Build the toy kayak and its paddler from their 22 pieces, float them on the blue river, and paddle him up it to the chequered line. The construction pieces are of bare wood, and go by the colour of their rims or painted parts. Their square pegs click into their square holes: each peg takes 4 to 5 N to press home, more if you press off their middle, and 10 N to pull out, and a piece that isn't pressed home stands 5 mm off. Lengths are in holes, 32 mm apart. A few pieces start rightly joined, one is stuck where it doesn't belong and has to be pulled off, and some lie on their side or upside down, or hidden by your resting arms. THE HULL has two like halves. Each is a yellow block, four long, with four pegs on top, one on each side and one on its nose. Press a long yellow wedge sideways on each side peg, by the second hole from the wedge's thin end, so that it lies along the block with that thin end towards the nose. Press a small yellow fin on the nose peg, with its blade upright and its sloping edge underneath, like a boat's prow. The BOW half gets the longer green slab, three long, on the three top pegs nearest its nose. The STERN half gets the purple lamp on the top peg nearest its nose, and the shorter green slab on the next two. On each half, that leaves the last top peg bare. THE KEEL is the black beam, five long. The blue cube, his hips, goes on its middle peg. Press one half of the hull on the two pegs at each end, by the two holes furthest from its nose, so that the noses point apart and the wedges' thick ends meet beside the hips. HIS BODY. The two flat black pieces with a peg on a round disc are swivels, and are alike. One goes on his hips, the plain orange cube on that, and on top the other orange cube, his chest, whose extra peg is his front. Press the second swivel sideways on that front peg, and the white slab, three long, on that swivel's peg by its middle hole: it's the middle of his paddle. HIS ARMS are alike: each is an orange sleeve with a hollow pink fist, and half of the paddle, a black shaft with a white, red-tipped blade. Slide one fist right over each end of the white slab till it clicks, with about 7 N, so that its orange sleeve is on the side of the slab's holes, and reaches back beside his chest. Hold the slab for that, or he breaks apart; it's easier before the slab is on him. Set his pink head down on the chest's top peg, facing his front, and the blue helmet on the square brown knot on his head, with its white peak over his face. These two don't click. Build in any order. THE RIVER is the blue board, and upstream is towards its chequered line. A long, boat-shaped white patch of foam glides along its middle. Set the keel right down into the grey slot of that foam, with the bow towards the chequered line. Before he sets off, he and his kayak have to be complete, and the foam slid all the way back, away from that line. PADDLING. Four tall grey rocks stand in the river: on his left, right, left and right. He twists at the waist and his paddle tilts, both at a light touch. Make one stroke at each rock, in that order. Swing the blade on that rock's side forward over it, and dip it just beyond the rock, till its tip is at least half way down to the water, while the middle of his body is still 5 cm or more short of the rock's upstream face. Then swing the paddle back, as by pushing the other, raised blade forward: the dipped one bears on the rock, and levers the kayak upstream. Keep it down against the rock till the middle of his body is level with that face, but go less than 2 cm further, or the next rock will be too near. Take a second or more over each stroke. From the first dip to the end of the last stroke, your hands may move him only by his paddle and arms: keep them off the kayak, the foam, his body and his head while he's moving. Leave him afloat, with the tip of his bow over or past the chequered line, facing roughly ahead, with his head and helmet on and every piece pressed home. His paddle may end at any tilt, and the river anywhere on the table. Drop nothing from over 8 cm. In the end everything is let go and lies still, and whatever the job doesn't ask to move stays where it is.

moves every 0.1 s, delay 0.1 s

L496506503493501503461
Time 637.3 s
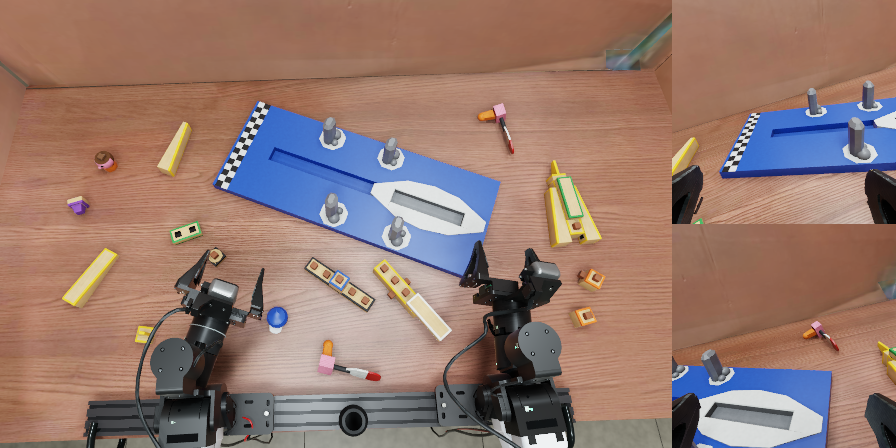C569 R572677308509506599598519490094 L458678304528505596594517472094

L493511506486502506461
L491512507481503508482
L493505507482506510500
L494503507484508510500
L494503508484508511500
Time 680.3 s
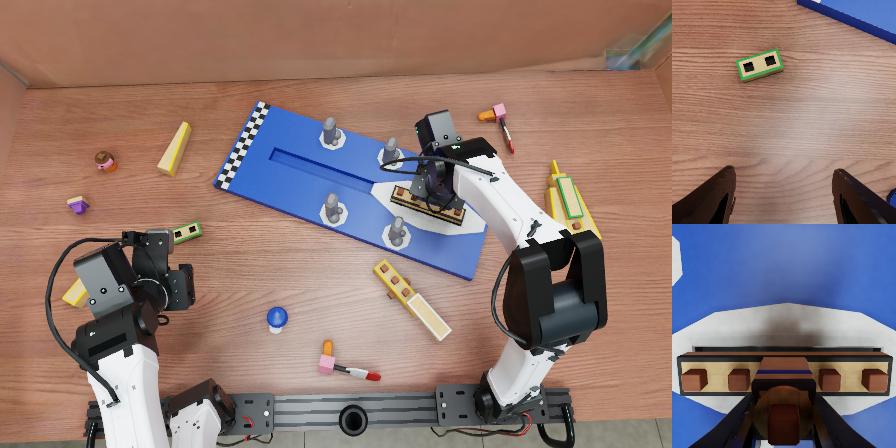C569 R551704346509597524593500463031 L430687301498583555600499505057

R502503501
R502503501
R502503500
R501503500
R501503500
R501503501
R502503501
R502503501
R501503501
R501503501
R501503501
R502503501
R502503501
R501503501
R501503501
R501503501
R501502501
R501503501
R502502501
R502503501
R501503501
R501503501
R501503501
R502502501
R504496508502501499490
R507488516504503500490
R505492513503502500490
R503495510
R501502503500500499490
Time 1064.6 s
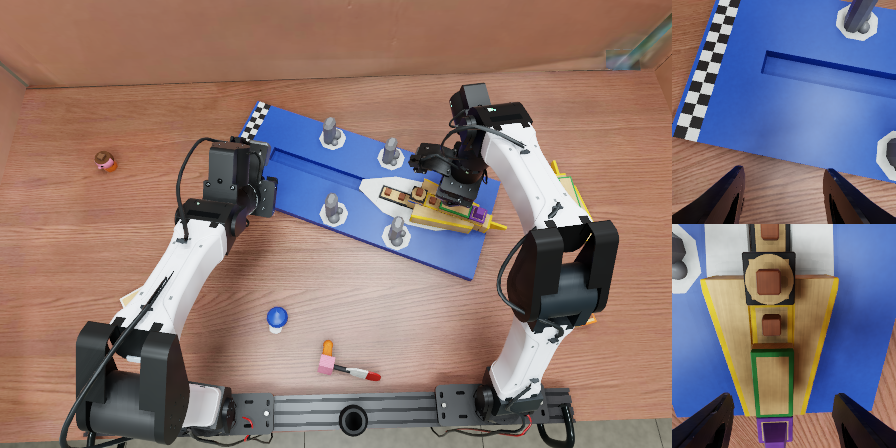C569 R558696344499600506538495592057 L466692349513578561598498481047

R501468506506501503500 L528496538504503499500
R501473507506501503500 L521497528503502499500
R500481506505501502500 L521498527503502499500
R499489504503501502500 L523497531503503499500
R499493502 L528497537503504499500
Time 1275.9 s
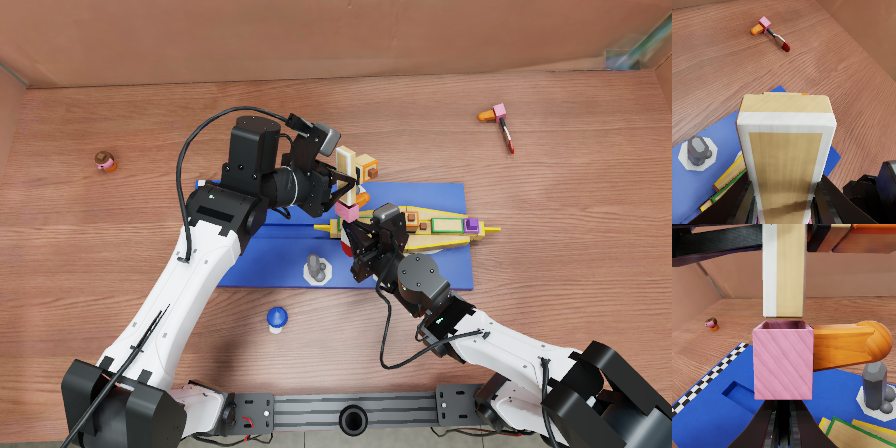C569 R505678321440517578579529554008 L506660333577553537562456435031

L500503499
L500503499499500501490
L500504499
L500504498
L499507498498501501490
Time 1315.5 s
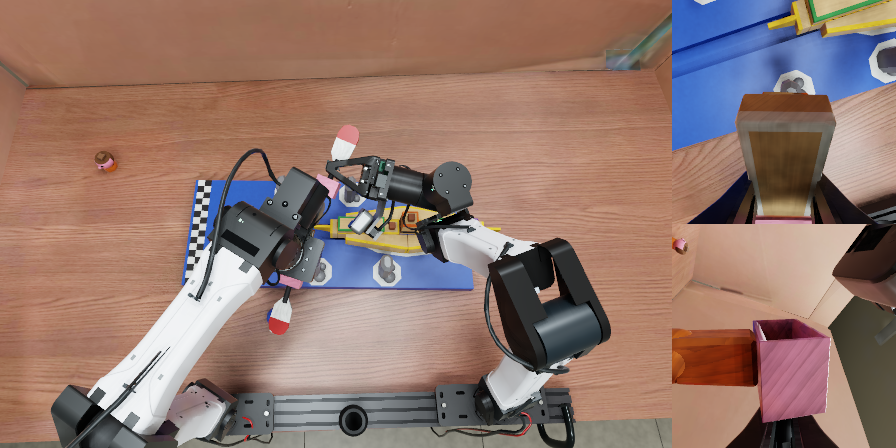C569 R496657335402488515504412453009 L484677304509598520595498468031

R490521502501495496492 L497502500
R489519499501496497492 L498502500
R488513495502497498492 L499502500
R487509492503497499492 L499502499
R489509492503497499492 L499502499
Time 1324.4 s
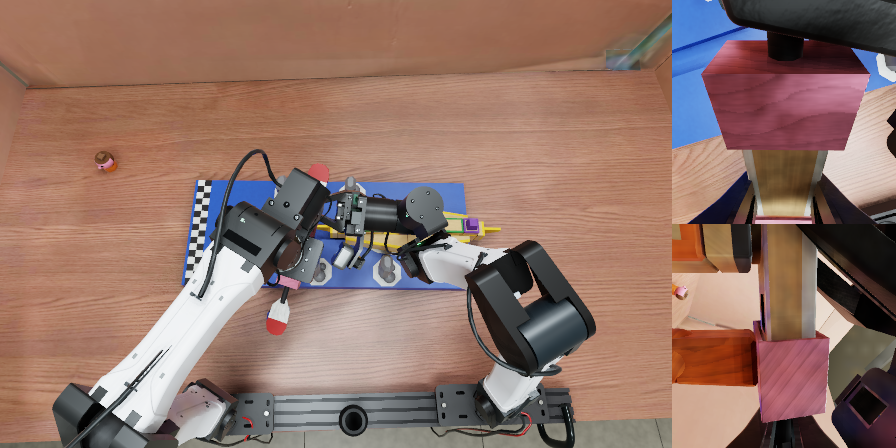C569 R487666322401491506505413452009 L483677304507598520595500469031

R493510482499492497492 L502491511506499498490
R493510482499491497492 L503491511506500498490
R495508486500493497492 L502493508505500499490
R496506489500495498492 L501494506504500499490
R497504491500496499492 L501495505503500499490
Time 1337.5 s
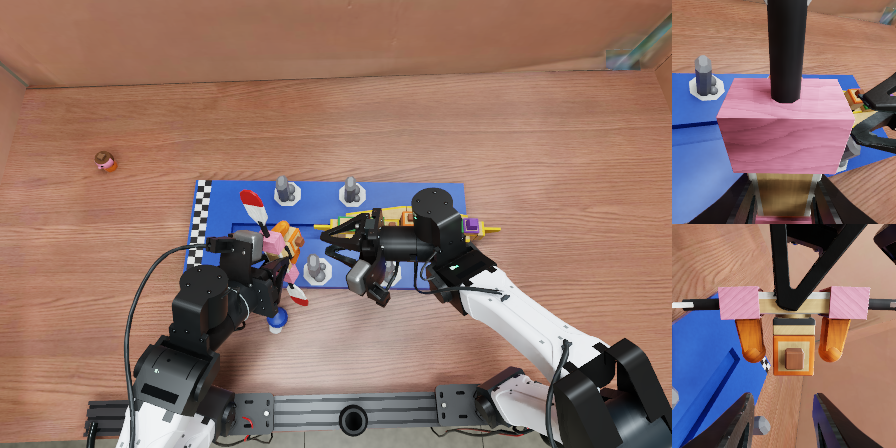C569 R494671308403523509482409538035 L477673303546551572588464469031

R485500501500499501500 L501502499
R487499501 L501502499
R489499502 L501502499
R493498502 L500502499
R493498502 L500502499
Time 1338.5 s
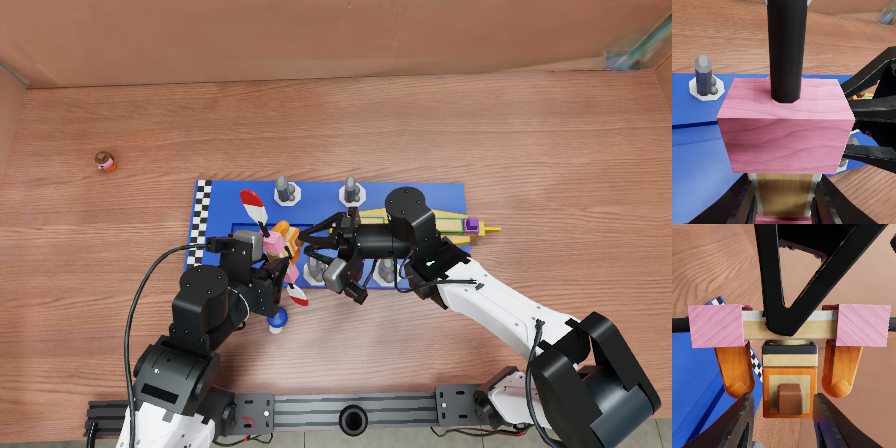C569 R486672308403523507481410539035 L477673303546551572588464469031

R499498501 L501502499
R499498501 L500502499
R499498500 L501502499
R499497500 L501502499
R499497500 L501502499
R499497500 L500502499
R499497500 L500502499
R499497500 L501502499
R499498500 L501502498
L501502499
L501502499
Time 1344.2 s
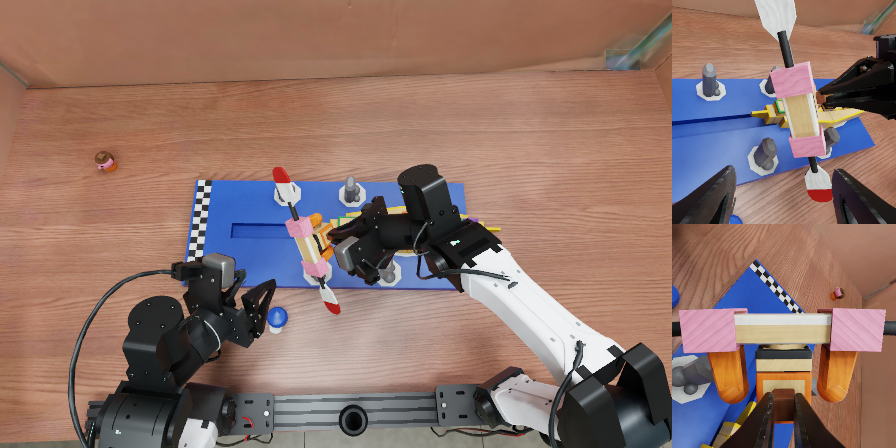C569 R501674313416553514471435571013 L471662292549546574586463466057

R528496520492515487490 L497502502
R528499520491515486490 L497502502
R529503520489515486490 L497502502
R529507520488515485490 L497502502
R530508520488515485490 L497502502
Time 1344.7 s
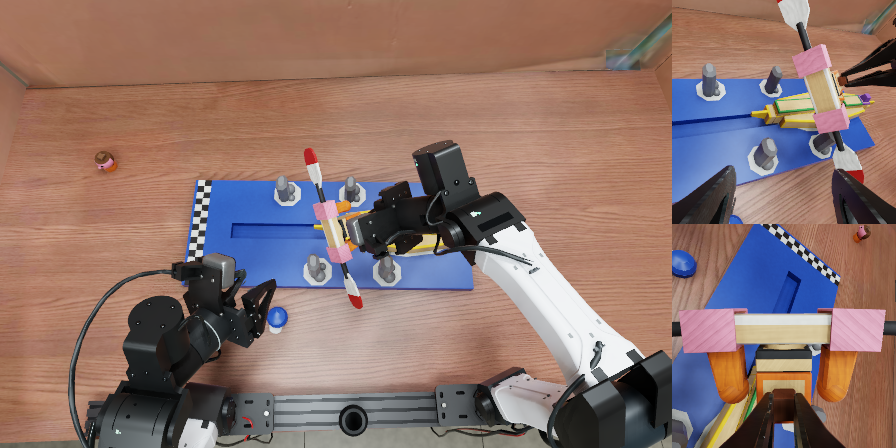C569 R513672318433572517474455586013 L471662292549546574586463466057

R530507520488516485490 L497502502
R530507519487516485490 L497502502
R530507518487516485490 L498502502
R531508518486516485490 L498502501
R532508518486516485490 L499502501
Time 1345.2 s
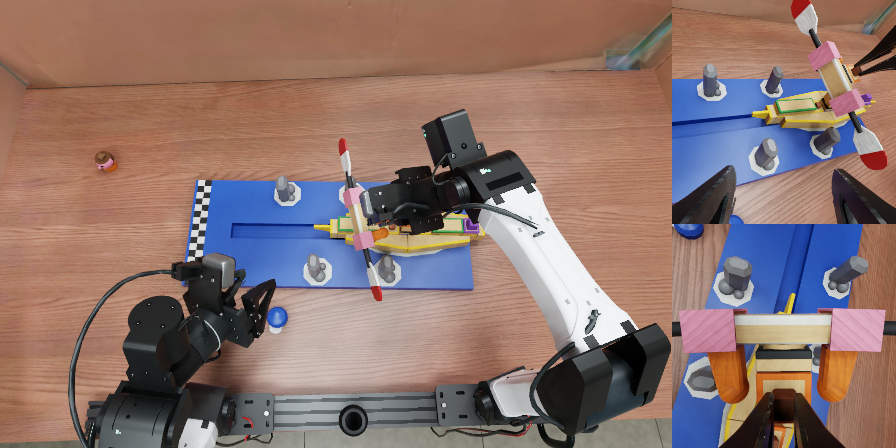C569 R523672323449585512482475595013 L471662292549547574586463466057

R532508518487516484490 L499502501
R532509517487516484490 L499502501
R531509517487516484490
R523510513491512488490
R519509511495510492490
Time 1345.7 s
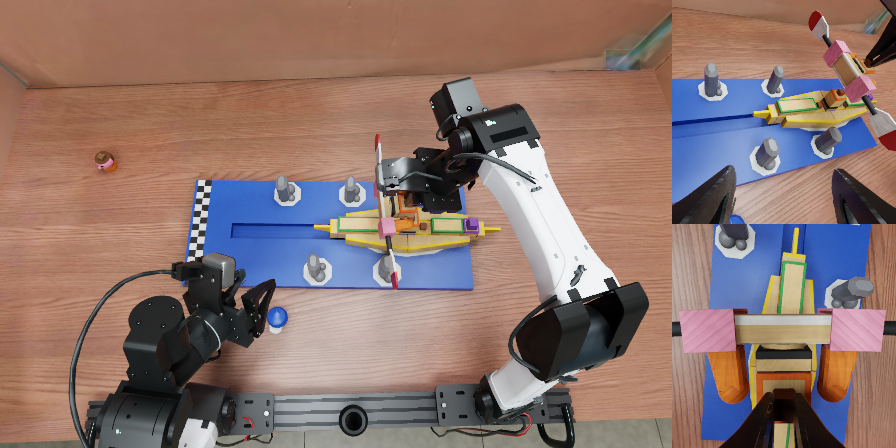C569 R534673329467594504497495600013 L471663292548547574587464466057

R517507507497508495490
R513511505497506496490
R509517503497504496490
R505521500496503496490
R504523499495502497490
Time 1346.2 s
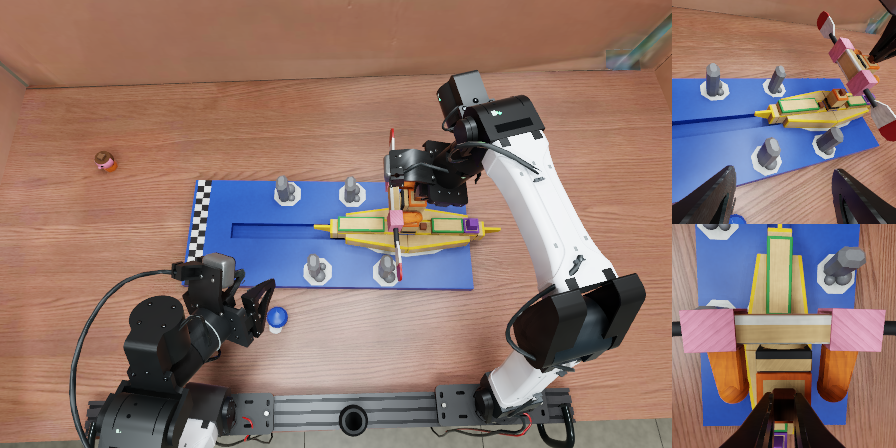C569 R536673331469595506501494600013 L471663293548547574587464467057

R504525496494502496490
R503525496494502496490
R503525496494502496490
R504525496494502496490
R503522495494502497490
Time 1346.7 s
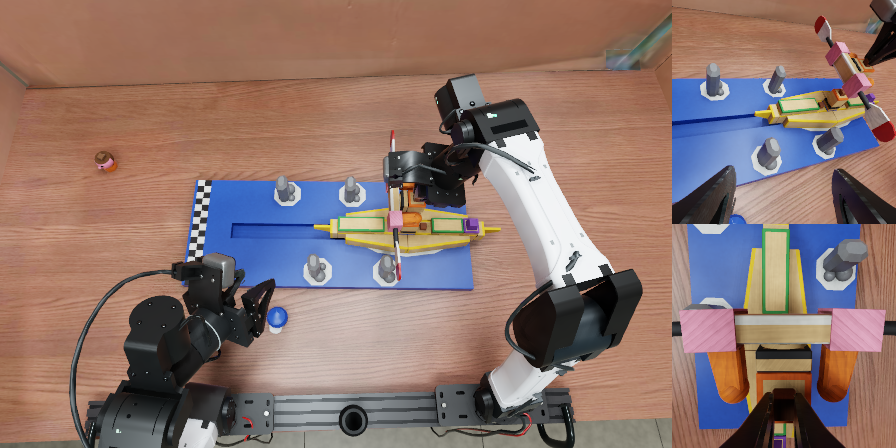C569 R537677331471595505501495600013 L471663293548547574587464467057

R503519495494502497490
R503517495495502497490
R503517496495501497490
R503517496495501497490
R503516496495501497490
R503516496495501497490
R503516496495501497490
R503515496495501497490
R503515496496501497490
R502513495496501498490
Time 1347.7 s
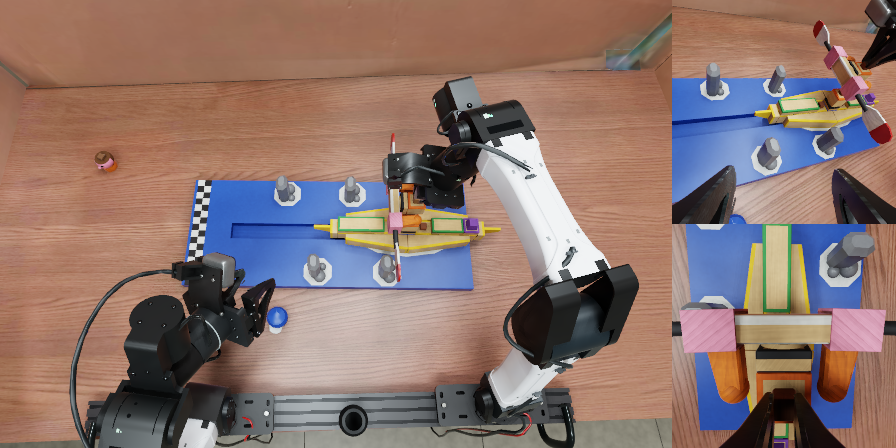C569 R537679331472596503502497600013 L471663293548547574587464467057

R502511496497501498490
R501510497497501498490
R501509497497501498490
R501509497497501499490
R501509497497501499490
R501509496497501499490
R501509497497501499490
R501509497497501499490
R501509496497501499490
R501509496497501499490
R501509497497501499490
R501509497497501499490
R501509496497501499490
R501509496497501499490
R500516495497501498490
R500522494498501498490
R500512493500501498490
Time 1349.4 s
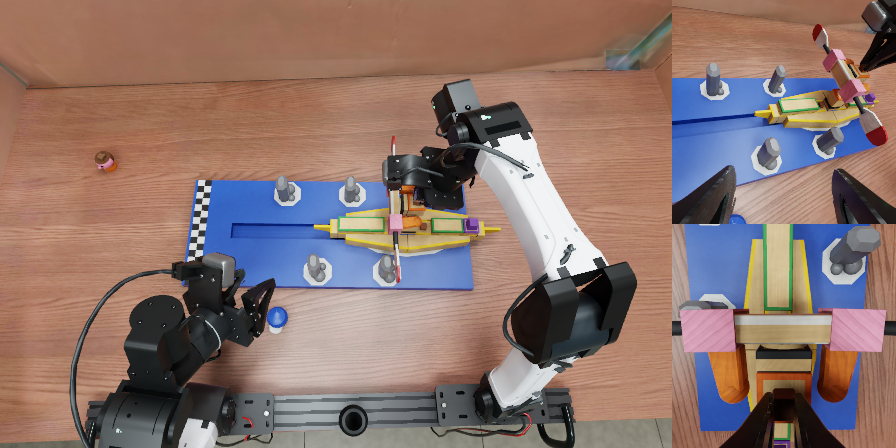C569 R537683331472596503503498600013 L471663293548547574587464467057

R500496492502500499490
R499494494
R499499495502500499490
R500505495500500499490
R500510494498500498490
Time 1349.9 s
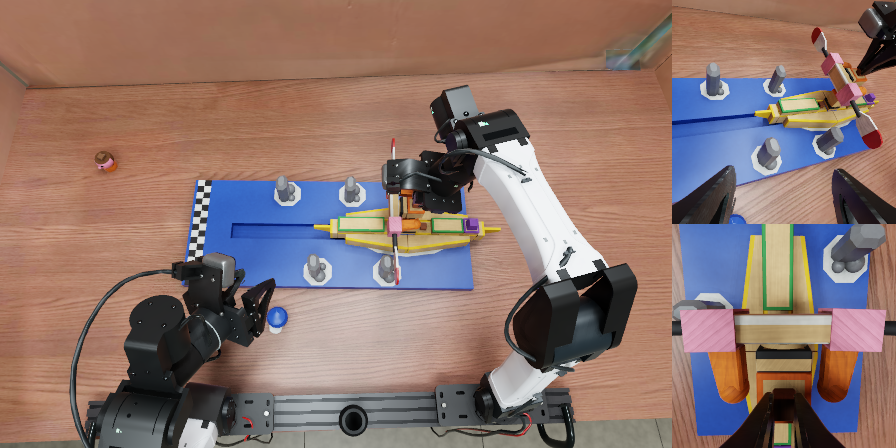C569 R537683331472596504502496600013 L471663293548547574587464467057

R500511495497501498490
R500512495497501498490
R500514496497500498490
R499514495497500498490
R499512495497500498490
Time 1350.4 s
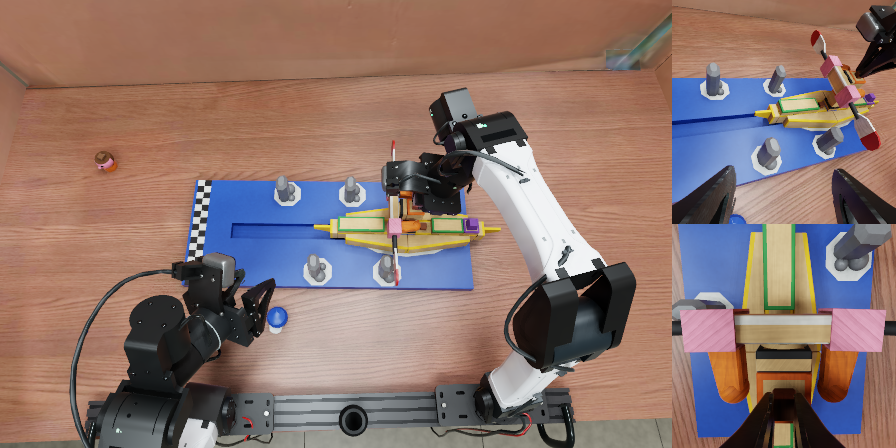C569 R537684331473596504503497600013 L471663293548547574587464467057

R500511495497500498490
R500511496497500498490
R500511495497500498490
R500510496497500498490
R500510496497500498490
R500510496497500498490
R500510496497500499490
R500510496497500499490
R500509496
R499507496
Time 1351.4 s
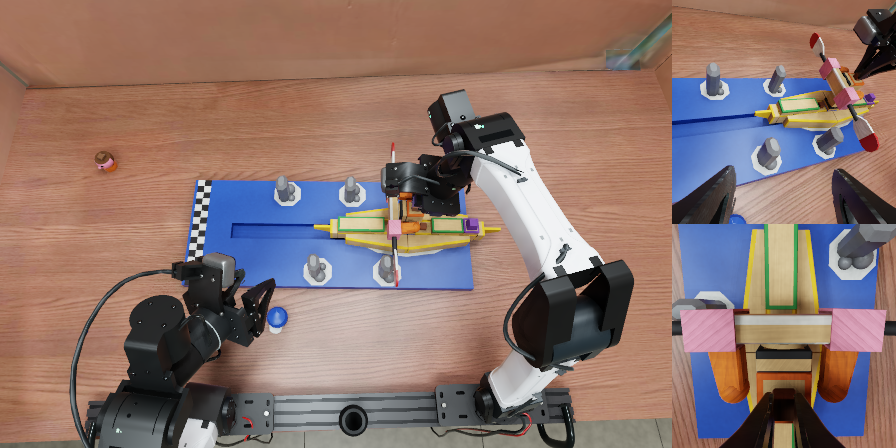C569 R537685330473596503503498600013 L471663293548547574587464467057

R500507496
R499505497
R499504498
R499504498
R499504499
R499504498
R499504498
R499504498
R499504498
R500504498
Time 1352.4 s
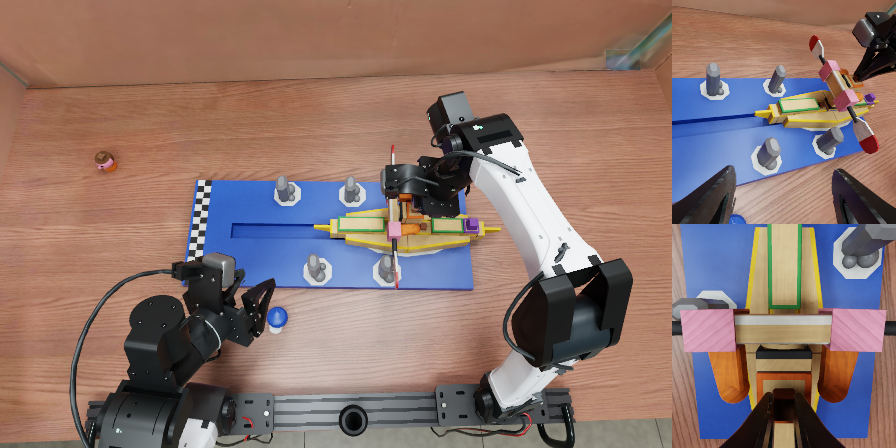C569 R537686330473596502503499600013 L471663293548547574587464467057

R500503499
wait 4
R498492507503500500490
R496483514507500501490
R497486511506500501490
R498489508504500501490
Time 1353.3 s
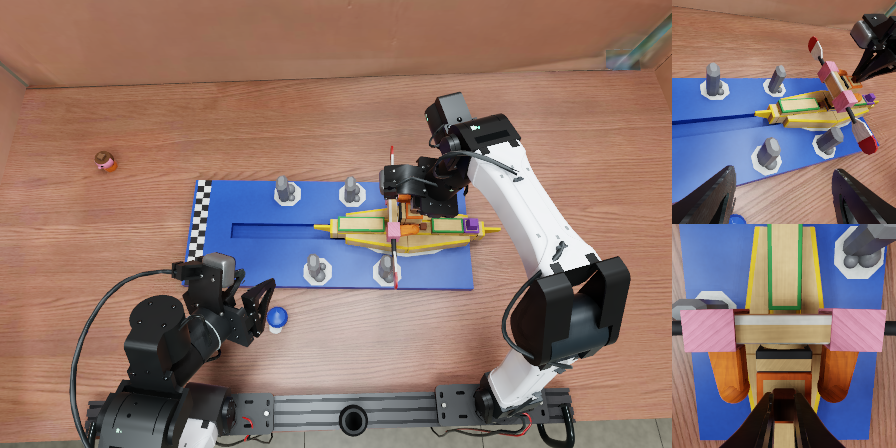C569 R537685331473596503503498600013 L471663293548547574587464467057

R499495502501500500490
R500497501
R500499499500500500490
R501502497498500500490
R501502497
R501501497
R501501497
R501500497
R501500497
R501500497
R501500497
R501500497
R500500498
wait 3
R502492499502501502490
R503484500504502504490
R502487500503502503490
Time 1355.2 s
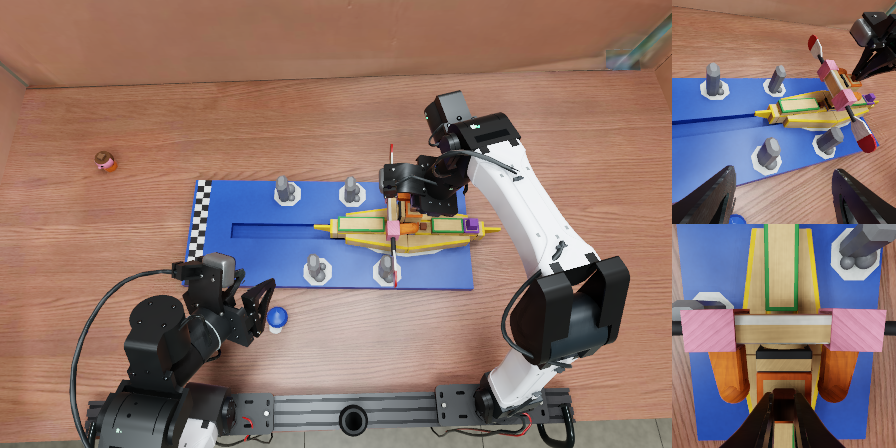C569 R537686330474596502503499600013 L471663293548547574587464467057

R500490499503501503490
R500493499502500502490
R500496499501500501490
R499497499500499501490
R499498500
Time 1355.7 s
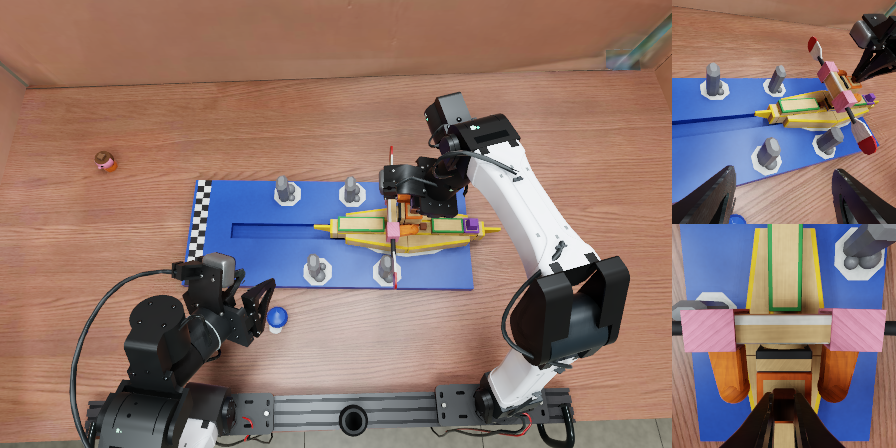C569 R536686330473596501503500600013 L471663293548547574587464467057

R500498501
R500498501
R500498501
R500498501
R500498501
R500498501
R500498501
R500498501
R499498501
R499498501
R499498501
R500498501
R500498501
R500498501
R500498501
R500498501
R500498501
R500498501
R500498501
R500498501
R500498501
R500498501
R500498501
R500498501
R500498501
R504491502503502500490
R508483503506503501490
R506486503505502500490
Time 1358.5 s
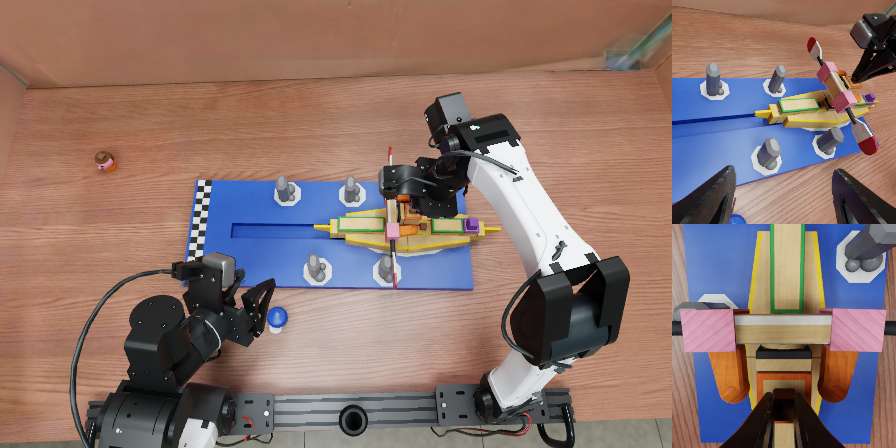C569 R537686330473596501503499600013 L471663293548547574587464467057

R503490501503501500490
R499498500
R498502500500499499490
R497505499498499499490
R498505499
R498505501
R498505501
R498505501
R498504501
R498504501
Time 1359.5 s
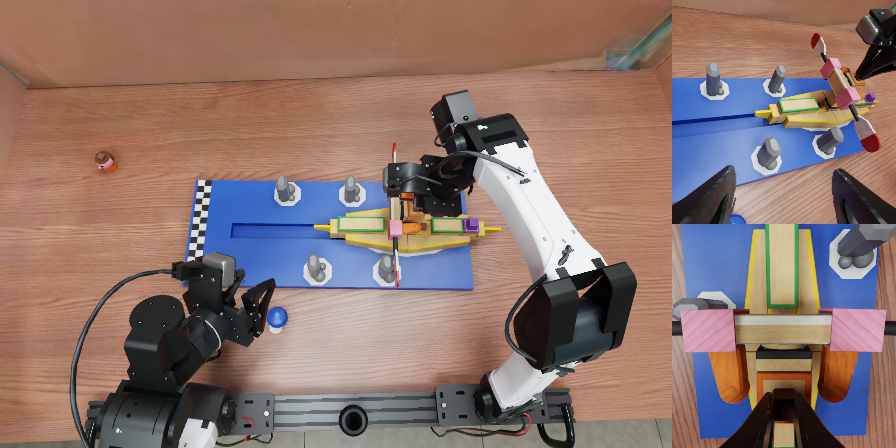C569 R538685330472596503503498600013 L471663293548547574587464467057

R498503501
R498502501
R498501501
hold
hold
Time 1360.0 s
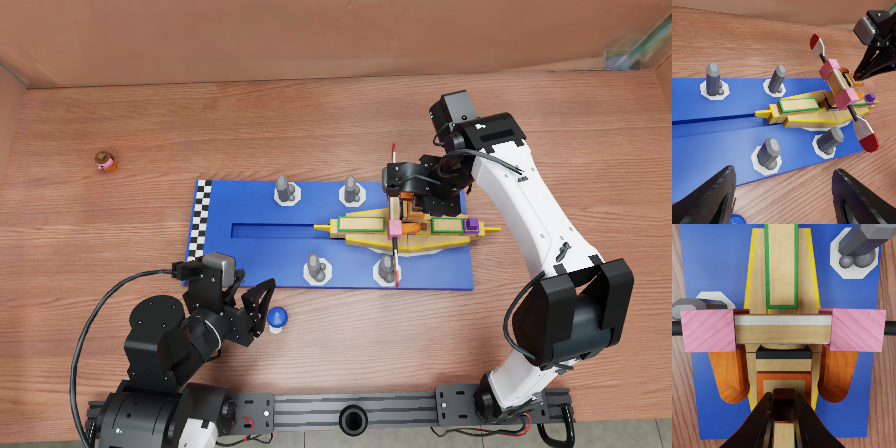C569 R537685330472596502503499600013 L471663293548547574587464467057

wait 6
R501501500
R501502500
R500504500499500499490
R500505499
R500505499
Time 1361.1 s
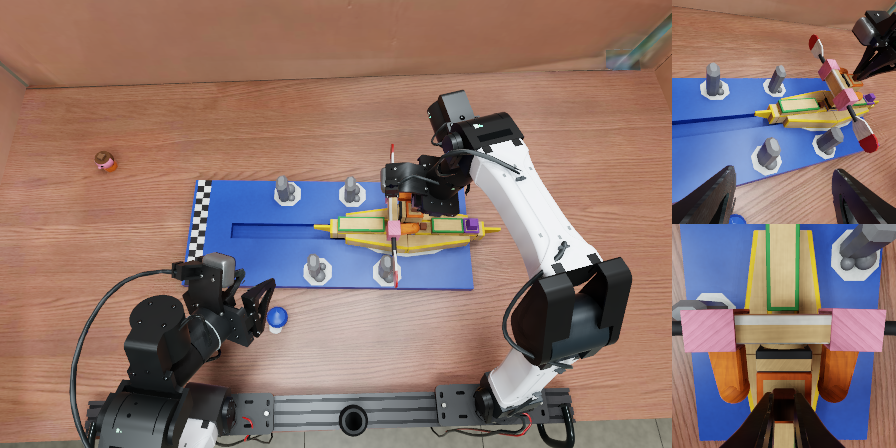C569 R537686330473596501503500600013 L471663293548547574587464467057

R501504500
R502505499498500499490
R502506499
R501507500
R501505500499500499490
R501506499498500499490
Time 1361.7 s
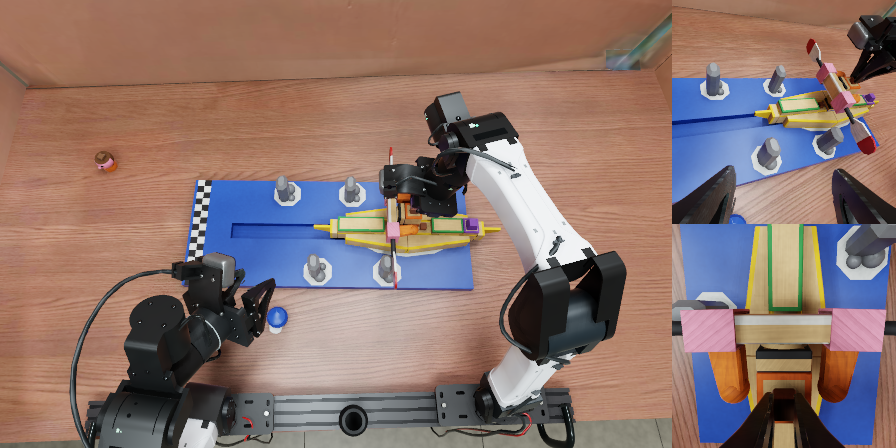C569 R537687330473596499502501600013 L471663293548547574587464467057

R502508499
R501508500498500499490
R501508499497500499490
R502509499497500499490
R502510499497500499490
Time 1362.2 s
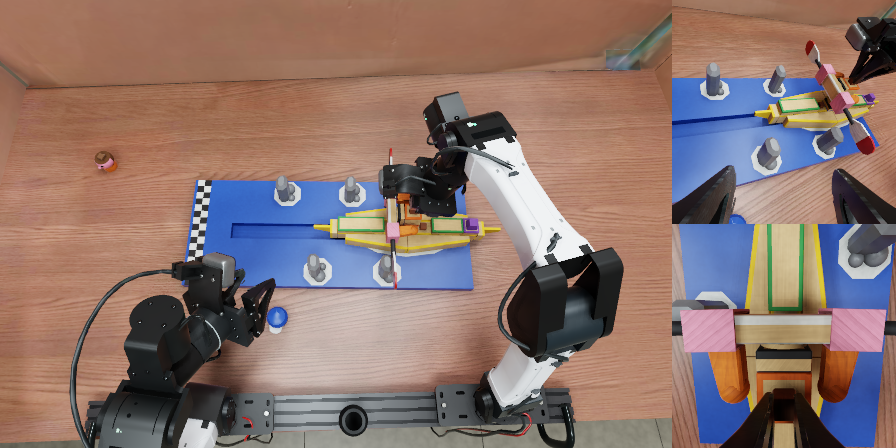C569 R537688330474596498502503600013 L471663293548547574587464467057

R504515496497500497490
R505519494496500496490
R508525490495500495490
R510531488495500493490
R512532487494501493490
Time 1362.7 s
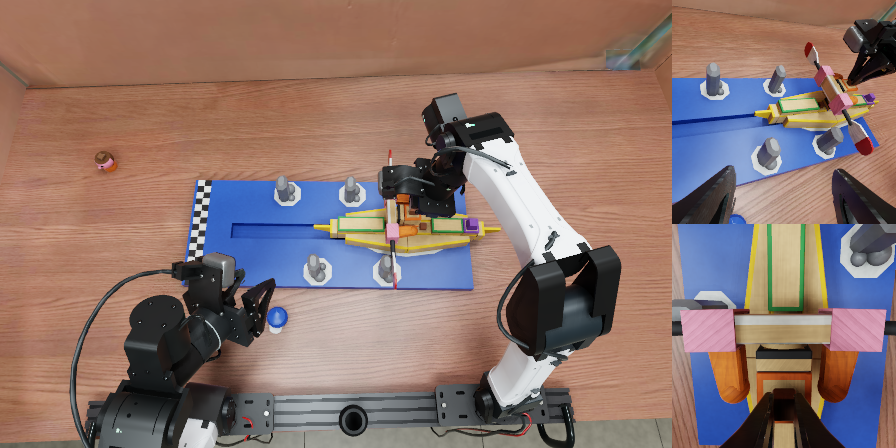C569 R536689331473596499502502600013 L471663293548547574587464467057

R514536485491501492490
R514535485490501491490
R514535485490501491490
R515535486490501491490
R515535486490501491490
R509517491496501495490
R502499497502501499490
R503500497
R503500497
R504501497
R504501497
R504501497
R504501497
R504501497
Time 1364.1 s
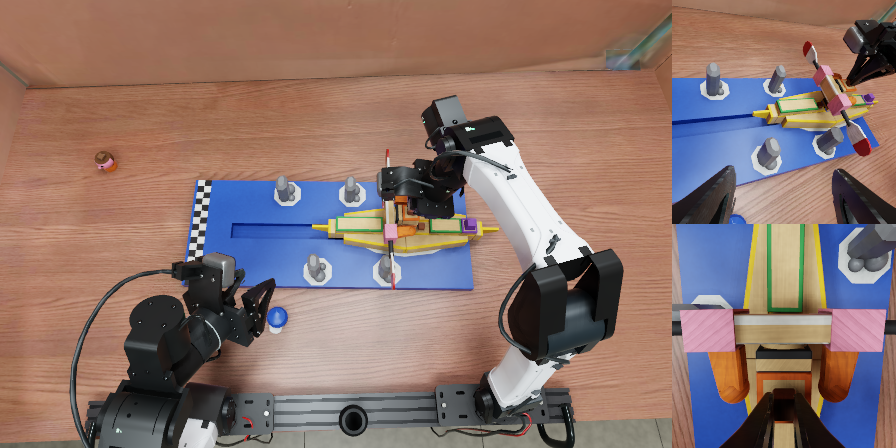C569 R536689330472596500502500600013 L471663293548547574587464467057

R504501497
R504501498
R503501498
R503500498
R503501498
R503501498
R503501498
R503501498
R503500498
R503501498
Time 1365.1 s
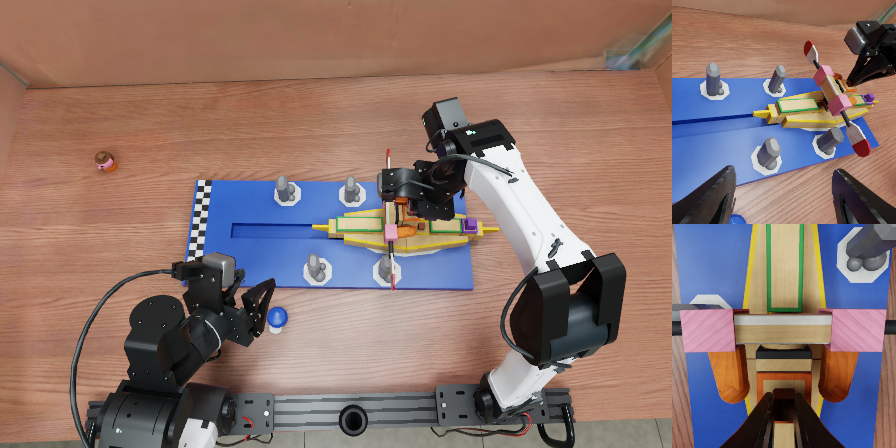C569 R536689330473596502502499600013 L471663293548547574587464467057

R502501498
R501501498
R501501499
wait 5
R501500499499500500527 L489504509499498501506
R501501499499500500527 L477508518499497502506
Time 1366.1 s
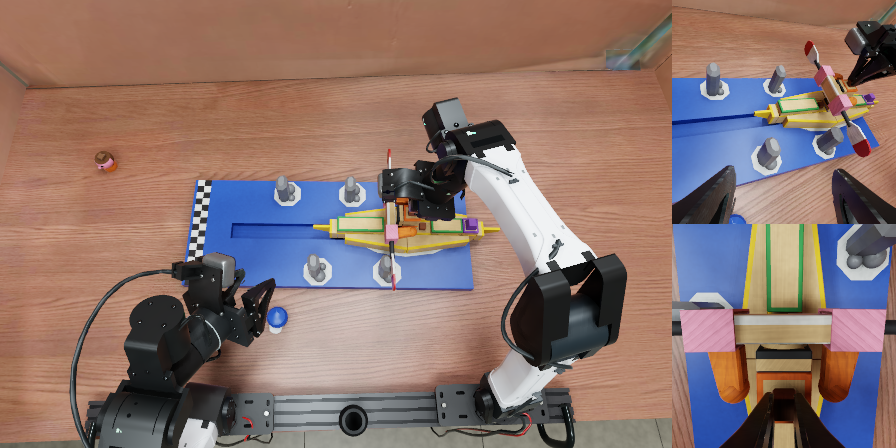C569 R537689330474597502503499600019 L470663293547548575588464468060

R500500499499500501520 L470512525498498504500
L483509517500503503500
L486507516501505503500
L482506518502504503500
L474510523500502504500
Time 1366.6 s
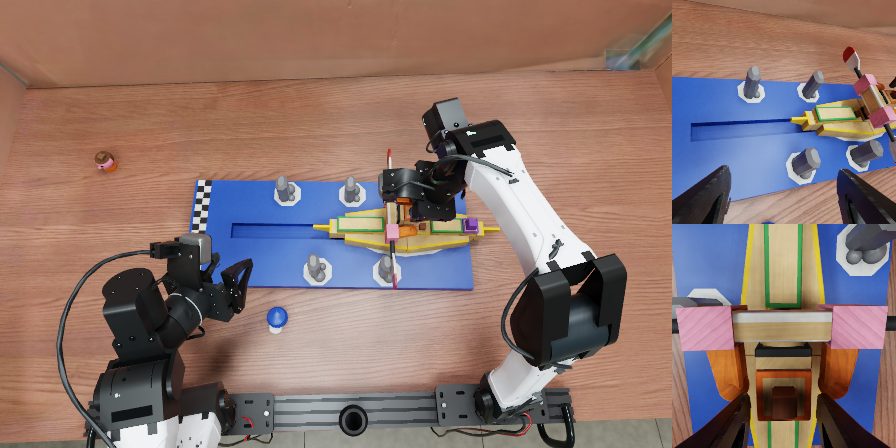C569 R537689330475597502503498600039 L458668303538553576591466477062

L482507516500503503500
L481504517502503503500
L477500521504501504500
L472502525503500504500
L479498519502501504500
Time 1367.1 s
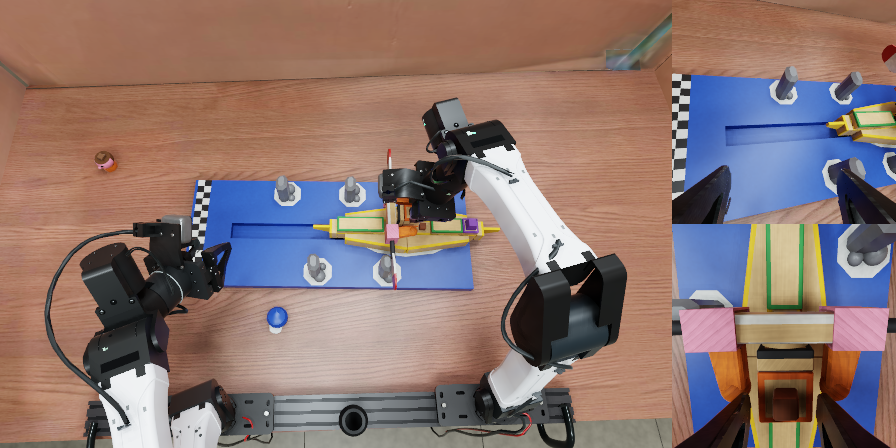C569 R536689330474596502502499600039 L446676312534559574593468483062

R499493502 L478496520503501504500
R499485503501499500500 L474496524504500505500
R498478508504499501500 L469497528504499505500
R497480512505499501500 L476497520503499504500
R499475511505500501500 L475498520502499504500
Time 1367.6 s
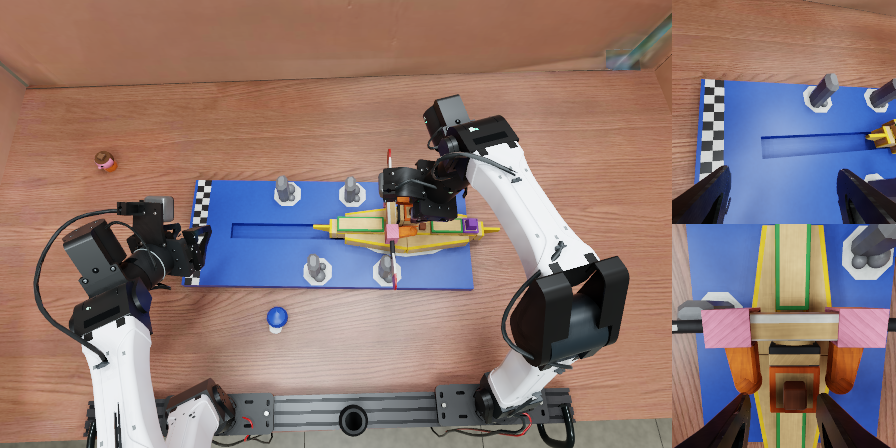C569 R536686329473596500502500600039 L437680320530561573595471485062

R500469511505501502500 L471498524502498505500
R501464513506501503500 L464500529502497506500
R501472513505501503500 L471499521502498505500
R501483511504501502500 L470500521502497506500
R500493508 L467500524502497506500
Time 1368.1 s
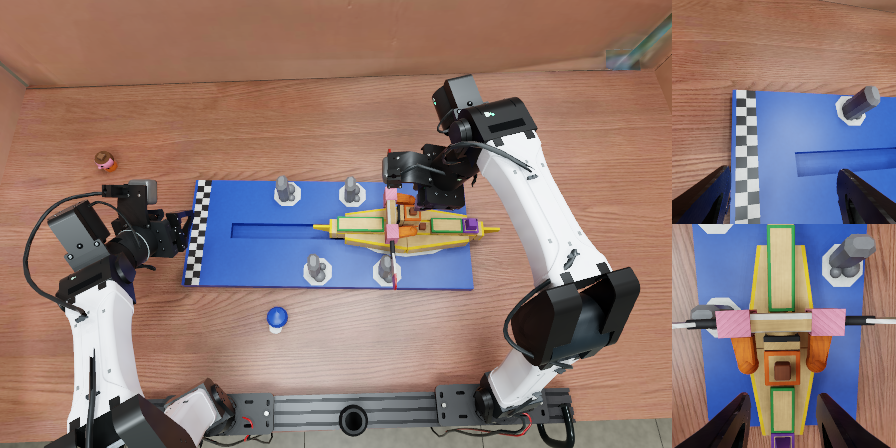C569 R536675331471596504504497600039 L428683329526563573596474488062

R501497507 L462503528501496506500
R501497507 L469501520500496505500
R500501505501499499500 L469501521501496506500
R499505504 L465500524501496507500
R499509502500498497500 L460504528500496507500
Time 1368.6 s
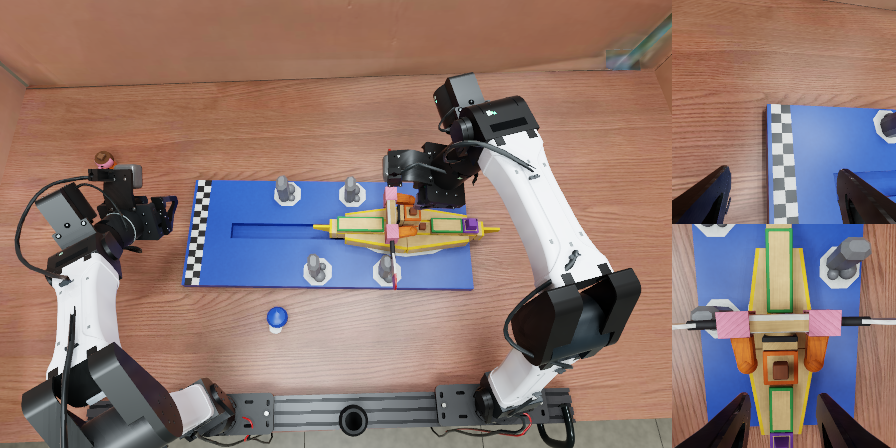C569 R536675331471596504504497600039 L415688339519566573598479494062

R500510500499498497500 L467503521500496505500
R500509501499499497500 L467502521501496506500
R500508502 L464502523501496506500
R500507503 L459504528500496506500
R500507503 L466503521500496505500
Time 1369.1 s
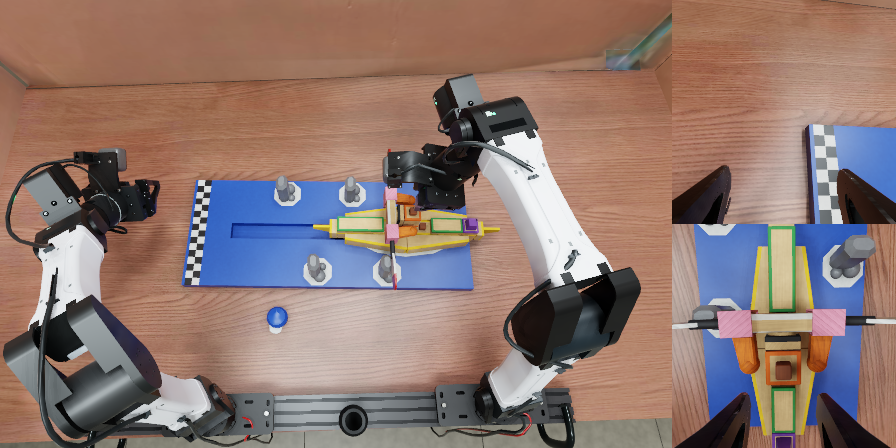C569 R536676330471596503504498600039 L404692349513568572599483498062

R500507503 L467503520500496506500
R500507503 L464503523500496506500
R500507503 L458505527500495507500
R500507503 L466505519500496505500
R500507503 L466505518499496505500
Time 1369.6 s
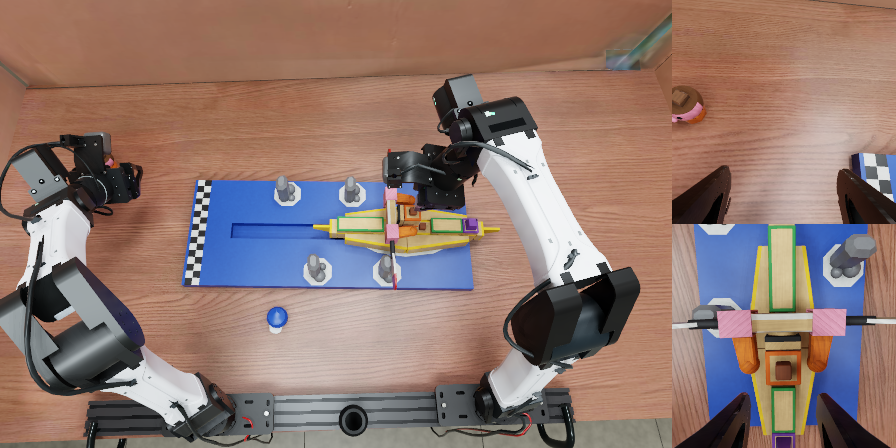C569 R536677330472596502503498600039 L393696358506570571599488503062

R500505502 L463504522500496506500
R501503501 L458507526499495506500
L467508517499496505500
L466508517498496505500
L463507520499495505500
